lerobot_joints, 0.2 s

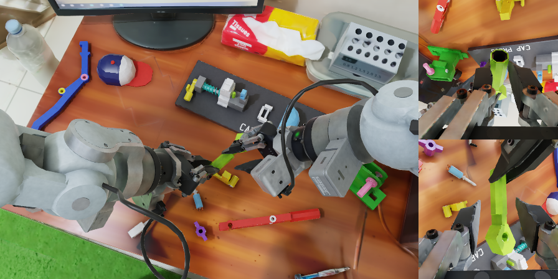R joints 62 64 -114 98 27 34 -21, 419 23 185, -13 62 -77, 39 75 53, 35. L joints 106 53 -56 -131 44 1 17, 398 52 170, 39 -45 -80, 52 83 -21, 17. Camera 240 4 842, 29 10 -95, 32 -95 0
{"right_j1.pos": 62.3, "right_j2.pos": 63.6, "right_j3.pos": -114.2, "right_j4.pos": 97.8, "right_j5.pos": 26.9, "right_j6.pos": 33.8, "right_j7.pos": -21.1, "right_grip.pos": 37, "left_j1.pos": 106.1, "left_j2.pos": 53.4, "left_j3.pos": -56.4, "left_j4.pos": -130.7, "left_j5.pos": 43.6, "left_j6.pos": 1.0, "left_j7.pos": 16.9, "left_grip.pos": 19}

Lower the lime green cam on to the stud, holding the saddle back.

{"right_j1.pos": 61.3, "right_j2.pos": 64.0, "right_j3.pos": -113.5, "right_j4.pos": 97.7, "right_j5.pos": 26.7, "right_j6.pos": 33.0, "right_j7.pos": -20.8, "right_grip.pos": 37, "left_j1.pos": 106.1, "left_j2.pos": 53.4, "left_j3.pos": -56.4, "left_j4.pos": -130.7, "left_j5.pos": 43.6, "left_j6.pos": 1.0, "left_j7.pos": 16.9, "left_grip.pos": 0}
